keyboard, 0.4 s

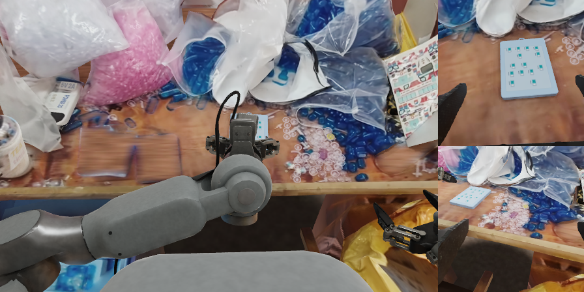R 336 693 421, -27 28 92, 96 -1 28, 100. L 60 759 612, 6 62 79, 100 0 -7, 100. Camera 864, 1 79 61, 100 -1 0

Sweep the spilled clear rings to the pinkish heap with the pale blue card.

esc
